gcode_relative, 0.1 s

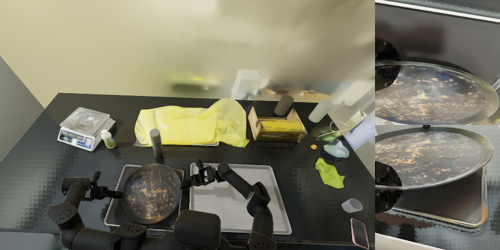R 401 93 61, -16 73 -67, 15 -65 -74, 5. L 304 487 61, 17 -72 -67, 16 -65 74, 4. Camera -42 39 1235, 65 4 -76, 9 -100 2

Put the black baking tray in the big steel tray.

T1 G91 G1 X-0.2 Y2.9 Z-0.2 A0.0 B0.0 C0.0 S0.0
T2 G91 G1 X-1.2 Y3.0 Z0.2 A0.0 B0.0 C0.2 S0.0
